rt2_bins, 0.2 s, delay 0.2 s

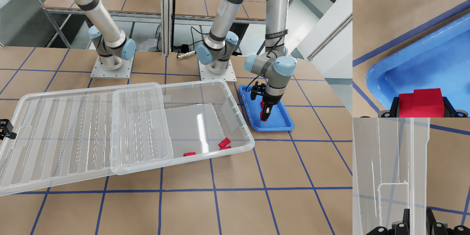R 614 -553 205, 0 0 -100, 18 -98 0, 23. L 430 551 69, 18 26 -95, -88 48 -3, 56. Camera 816 15 707, -49 6 -87, 2 100 6

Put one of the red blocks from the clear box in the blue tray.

0 128 128 128 128 128 128 254 128 128 122 128 128 128 211
